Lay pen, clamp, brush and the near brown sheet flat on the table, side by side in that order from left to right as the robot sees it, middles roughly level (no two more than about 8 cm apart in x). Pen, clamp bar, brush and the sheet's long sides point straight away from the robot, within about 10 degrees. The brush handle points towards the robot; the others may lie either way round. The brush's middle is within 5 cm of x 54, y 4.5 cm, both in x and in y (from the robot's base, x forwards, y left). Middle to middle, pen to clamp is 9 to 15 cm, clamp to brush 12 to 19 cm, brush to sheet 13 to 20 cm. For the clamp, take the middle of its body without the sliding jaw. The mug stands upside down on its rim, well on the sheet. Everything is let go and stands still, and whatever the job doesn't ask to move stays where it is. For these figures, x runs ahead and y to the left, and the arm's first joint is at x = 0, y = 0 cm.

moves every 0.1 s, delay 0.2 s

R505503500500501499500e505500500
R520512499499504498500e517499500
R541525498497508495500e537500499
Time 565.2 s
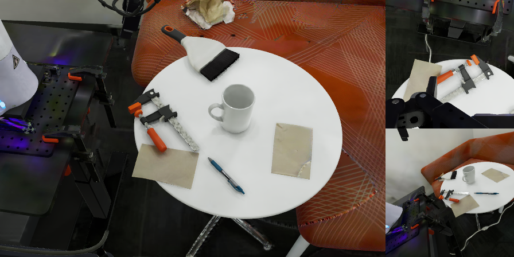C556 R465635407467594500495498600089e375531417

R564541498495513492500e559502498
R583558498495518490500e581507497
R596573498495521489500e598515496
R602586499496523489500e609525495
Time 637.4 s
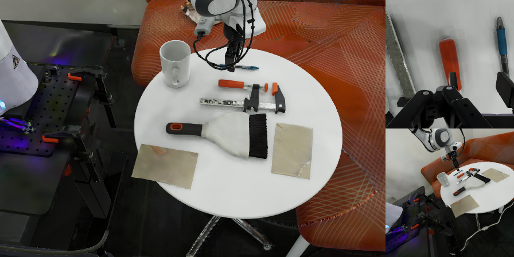C556 R530716456501600499533500594049e448570429

R474494469501518501500
R473493467501518500500
R473493466501520500500
R475494470501517500500
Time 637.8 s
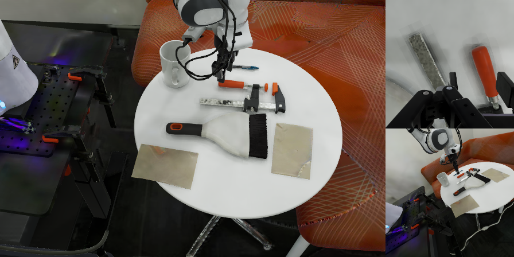C556 R523716445500600499550501587049e446566426

R474494468501518500500
R473494466501520500500
R476494470501518500500
R475494468501518500500
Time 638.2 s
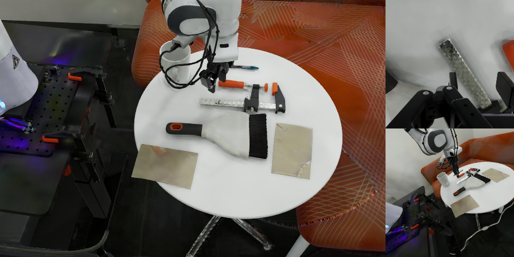C556 R517716435500600499565501576049e444562424

R474493466502520500500
R477494471502517500500
R476494468501518500500
R475495466501520500500
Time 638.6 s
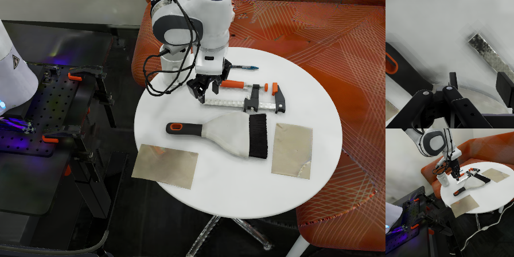C556 R510716425500600499578500562049e441559421

R478495471501518500500
R477496469501518500500
R476497467501520500500
R479498472501517500500
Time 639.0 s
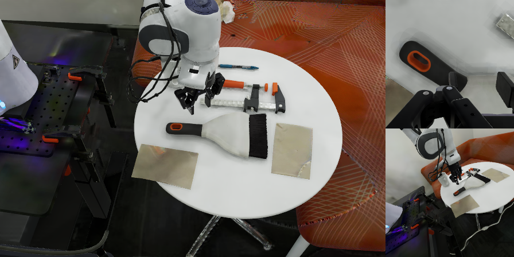C556 R504716414500600499588501547049e440557418

R478499469501518500500
R478501467501520499500
R480500471501517499500
R479502469501518500500
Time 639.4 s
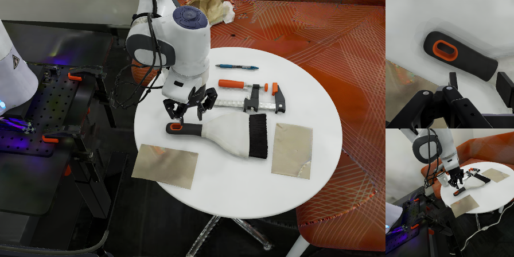C556 R498717404500600499596501530049e438556414

R478503468501519500500
R482502472501518500500
R483503474501516499500
R485503478501514499500
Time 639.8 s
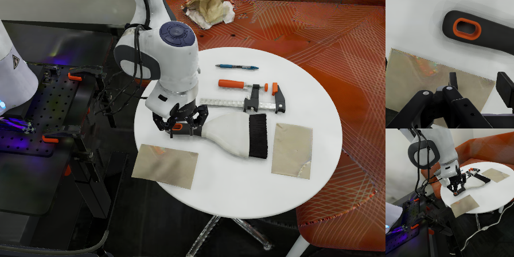C556 R492718394500600500599501511049e438556410

R487504481501513499500
R489504485501511500500
R492504489501509500500
R496503494501506500500
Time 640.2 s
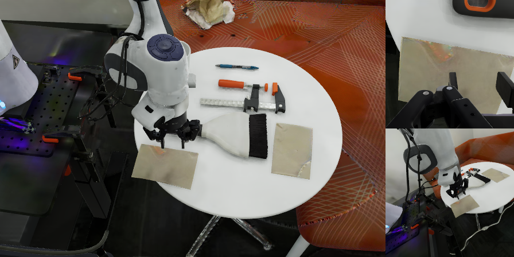C556 R487719386500600499600500497049e437556406

R497504495501505500500
R497504495501505500500
R496505494501505500500
R496505493500505499500
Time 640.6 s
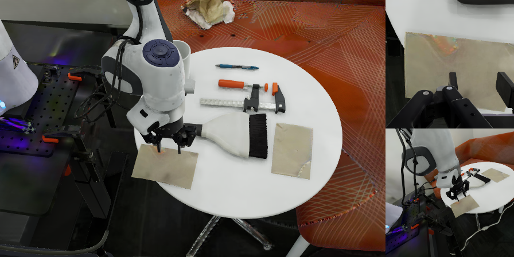C556 R485719383500600500600500491049e437556405

R496505493500505499500
R497505495501504500500
R499504498
R500503499
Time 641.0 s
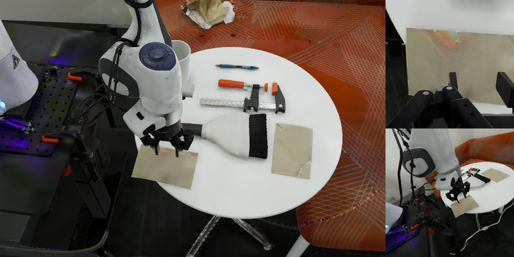C556 R484720381500600499599500487049e437556404

R501503501
R501503501
R501503502
R501503502
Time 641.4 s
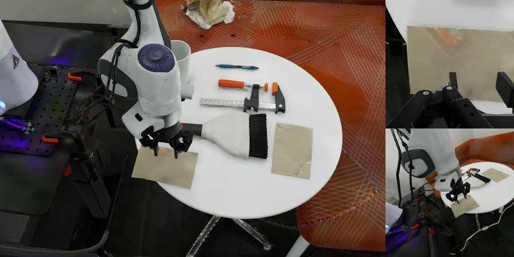C556 R483720380500600499599500485049e437556403

R501503502
R502503501
R502502499
R502501499
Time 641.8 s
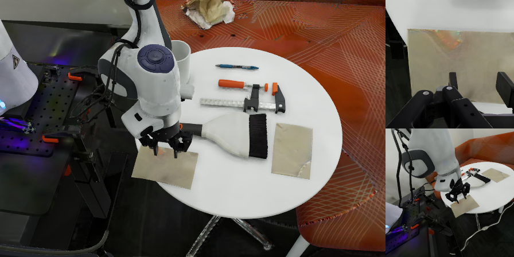C556 R483720381500600500599500484049e437556403

hold
hold
hold
hold
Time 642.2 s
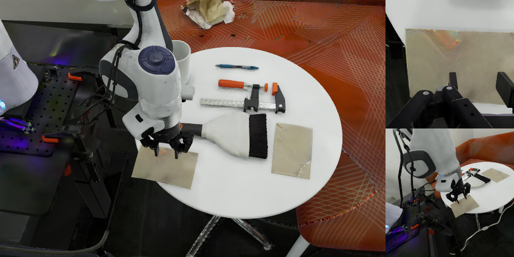C556 R484721381500600500599500484049e437557403

hold
R500508501
R501516502
R502522501
R502524500
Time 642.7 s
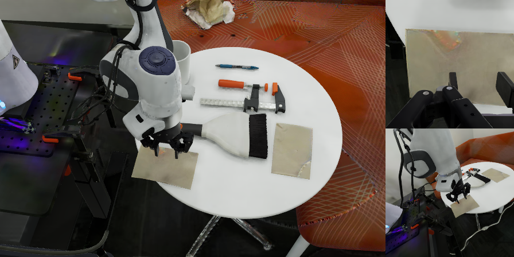C556 R483721381500600501599501485049e438557403

R503523498
R503519497
R504515497
R504512497
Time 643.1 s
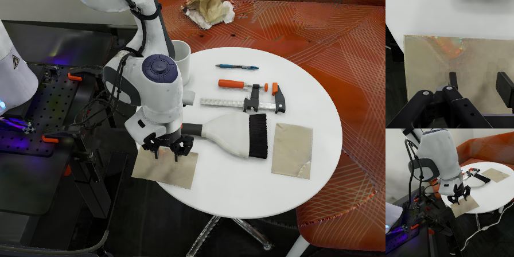C556 R483727382498600502599502485049e441561401

R504510497498500498500
R503509497498500498500
R503508498
R503508498
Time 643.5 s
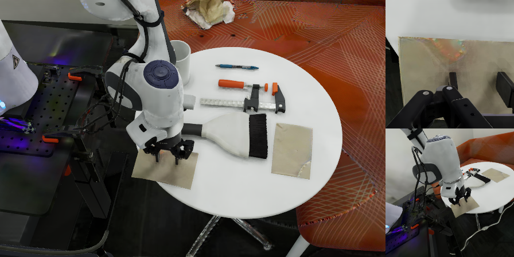C556 R483731382498600502599502485049e443565400

R503506498
R503504498
R502504498
R502504498
